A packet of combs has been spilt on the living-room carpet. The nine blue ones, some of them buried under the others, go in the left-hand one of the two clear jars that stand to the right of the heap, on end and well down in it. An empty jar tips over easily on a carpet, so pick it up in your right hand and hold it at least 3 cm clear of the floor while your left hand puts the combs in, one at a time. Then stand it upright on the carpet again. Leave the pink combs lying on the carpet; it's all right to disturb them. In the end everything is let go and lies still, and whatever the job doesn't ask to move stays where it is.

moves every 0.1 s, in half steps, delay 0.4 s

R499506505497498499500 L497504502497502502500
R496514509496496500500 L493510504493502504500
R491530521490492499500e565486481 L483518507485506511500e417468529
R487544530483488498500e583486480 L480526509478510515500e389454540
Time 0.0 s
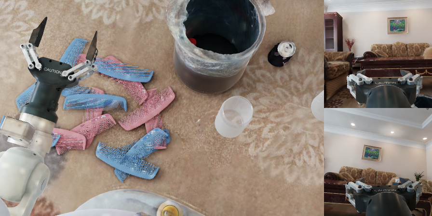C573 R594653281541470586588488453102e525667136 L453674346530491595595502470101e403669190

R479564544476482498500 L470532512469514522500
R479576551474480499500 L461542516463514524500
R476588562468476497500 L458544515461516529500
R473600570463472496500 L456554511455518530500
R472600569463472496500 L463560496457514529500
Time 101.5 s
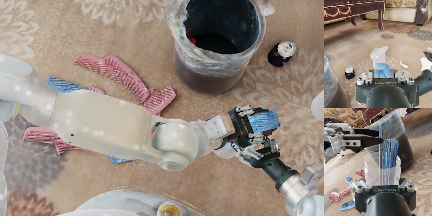C573 R548767314448539576582548531086e566692183 L562741316581552528531503405047e420672310

L498502501500498500506
hold
hold
hold
hold
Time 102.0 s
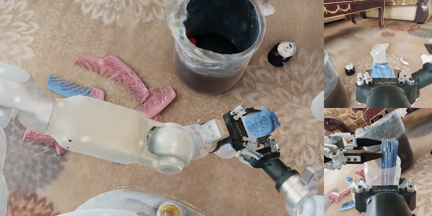C573 R548767314448539576582548531086e566692183 L560745316580552529532503405064e419674307

hold
L496496500
L492492498
L473474493498502501500
L458460487
L432462497495506507500
L412472504492510514500
L391494530491514521500
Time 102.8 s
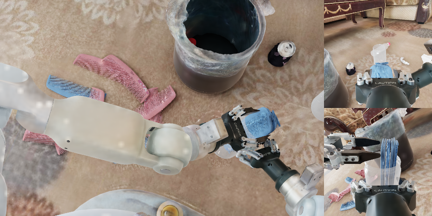C573 R548767314448539576582548531086e566692183 L558744315580553529532503405065e416672307

L385516536488518528500e419428503
L378530549492518530500e429434497
L379532550494518529500
L378540553495518531500
L376548552497518532500
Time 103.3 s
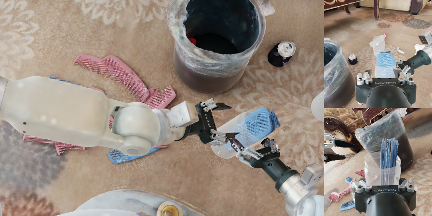C573 R548767314448539576582548531086e566692183 L537740317574565517523500403065e400659310

L377554551500516532500
L376558550500516532500
L380560548499518531500
L379564550502516531500
L379568550502516531500
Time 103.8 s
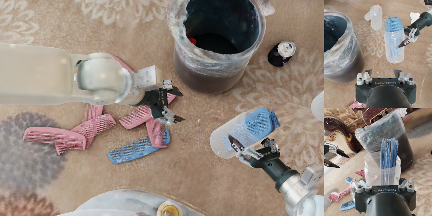C573 R548767314448539576582548531086e566692183 L506750328555583501505498400065e388644311

L382570544502516531500
L386572547505516529500
L389574543505516529500
L386578542505516529500e522522506
L389578543507516528500e524528505
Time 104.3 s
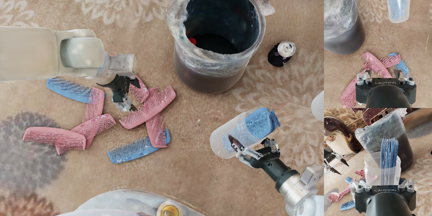C573 R548767314448539576582548531086e566692183 L476765340530595495489498401065e388639313

L392578536505512525500
L399576532504512523500
L418566526504508519500
L439556519502506512500
L466536513
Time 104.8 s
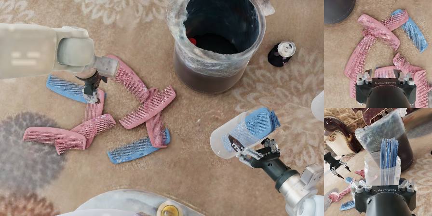C573 R548767314448539576582548531086e566692183 L450784351504600498474499404065e394643316

L478522506
L490510503
L496504500
hold
hold
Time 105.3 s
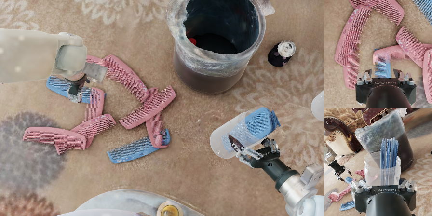C573 R548767314448539576582548531086e566692183 L435797356493600500468498405065e400650316

hold
L502504496
L507510496
L507512496
L507510496
L505510497
L507510496499502498500
L504510500
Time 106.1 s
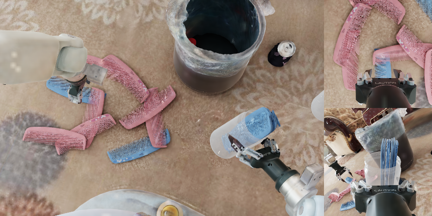C573 R548767314448539576582548531086e566692183 L435799355493600500468498405065e402651316

L499510503
L498508501
L500506500
L501506502
L503506501
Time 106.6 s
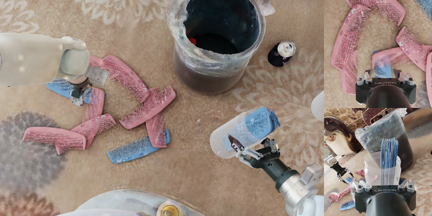C573 R548767314448539576582548531086e566692183 L437802355494600500467498406065e403653316

L502508499
L500500500
L500500500
hold
hold
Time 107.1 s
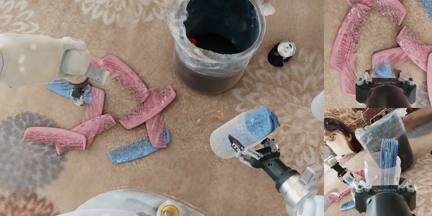C573 R548767314448539576582548531086e566692183 L437803355494600500467498406065e404653316

L497498499500500500460
L499496498500500500460
L499496498500500500460
L499498498500500500460
L498500501500500500460
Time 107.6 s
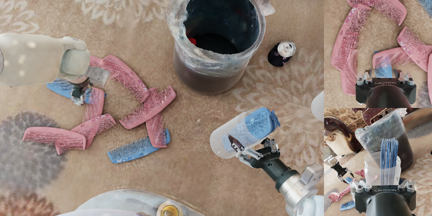C573 R548767314448539576582548531086e566692183 L437803355494600500467498406060e404653316

L498500501500500500460
L499500503
L498500501
L498500501
hold
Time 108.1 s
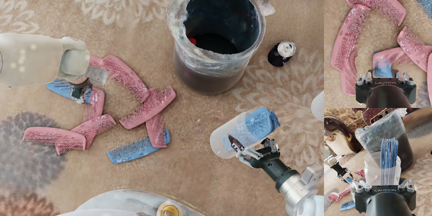C573 R548767314448539576582548531086e566692183 L437802355494600500467498406051e403653316

hold
L494498501
L489496504
L469492511
L454488517
L442474524
L444460523499498498490
L479436512497498490490
L507418501496496484490
L558408485495492480490
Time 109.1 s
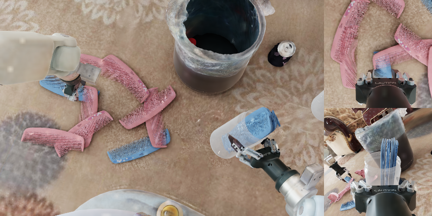C573 R548767314448539576582548531086e566692183 L428800358494600500467498406051e399649315

L592406475495488480490
L616406466494488478490e459472477
L620406464497488479490e463480475
L618410460497486479490
L620412457496488477490
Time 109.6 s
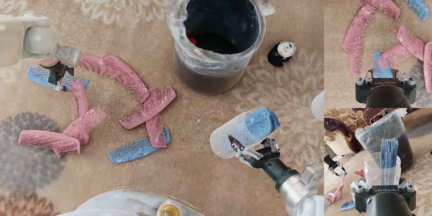C573 R548767314448539576582548531086e566692183 L429783357504600496472498404051e388639313

L620410464497488479490
L618410465498486480490
L622412463499486478490
L619414462499486478490
L618418460500486479490
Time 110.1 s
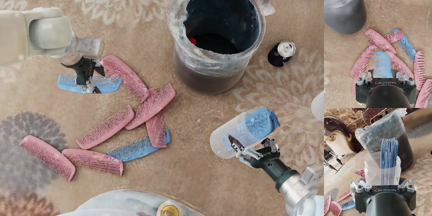C573 R548767314448539576582548531086e566692183 L457760348523597494485498401051e381633308

L621422458502486478490
L626426454501486477490
L623428453501486477490
L623430453502486478490
L625434452502486478490
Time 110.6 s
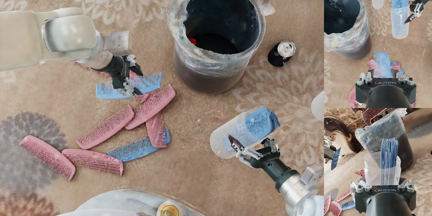C573 R548767314448539576582548531086e566692183 L486740340541591499499499400051e380633308

L629438452502488476490
L626442454503486477490
L625444452506484478490
L628444450508486477490e589554527
L630448449510486478490e605552527
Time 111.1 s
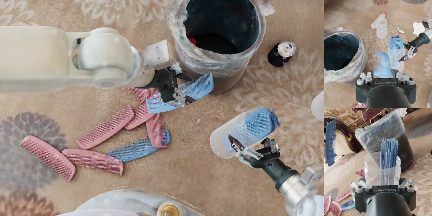C573 R548767314448539576582548531086e566692183 L517723329557582507514499401051e388642311

L627452453514486480490
L617474459510490481490
L603498476507490484490
L577528502506492487490e573514507
L562544511505498488490e550498511
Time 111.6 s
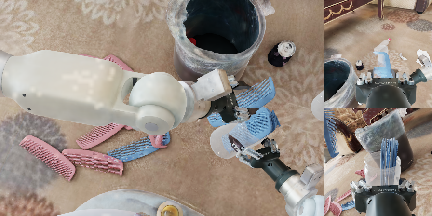C573 R548767314448539576582548531086e566692183 L549709319570567524529503404051e409657316

L532544523505500497490
L521530513502500499490
L511512507
L504506502
hold
